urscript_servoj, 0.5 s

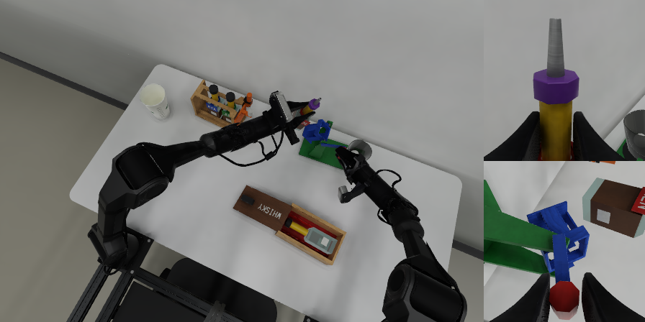R joints -3 122 -69 -77 -56 -58, 487 -159 148, 56 78 -28, 0 33 94, 22. L joints -28 122 -84 25 -34 -7, 525 -23 238, 75 -66 -5, -65 -73 -22, 20. Camera 109 -19 869, 31 14 -94, 42 -91 0
servoj([-0.0589, 2.1215, -1.2113, -1.3392, -0.9818, -1.0170]) # right
rq_move(199) # right
servoj([-0.4855, 2.1340, -1.4657, 0.4415, -0.6007, -0.1138]) # left
rq_move(203) # left

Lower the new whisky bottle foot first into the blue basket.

servoj([-0.0357, 2.0841, -1.2142, -1.3304, -0.9906, -0.9904]) # right
rq_move(200) # right
servoj([-0.6117, 2.2243, -1.6873, 0.2755, -0.4804, 0.0305]) # left
rq_move(255) # left
